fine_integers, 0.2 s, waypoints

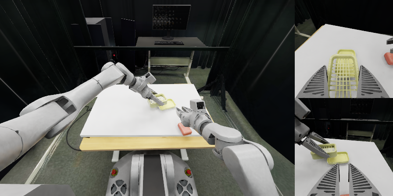R 356 -163 107, 87 14 -48, 17 -99 0, 28. L 484 -53 72, 23 -65 -72, -94 -33 -1, 99. Base. Camera -112 26 604, 75 0 -66, 0 -100 0
35646,-16336,10704,-26263,-2226,-15558,2757,48385,-5329,7180,21021,-14921,8455,9867,0,0,0

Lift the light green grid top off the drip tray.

36436,-15552,10240,-26312,-2334,-15379,2723,47882,-2458,7258,21176,-14798,8454,9307,-1,-3,0
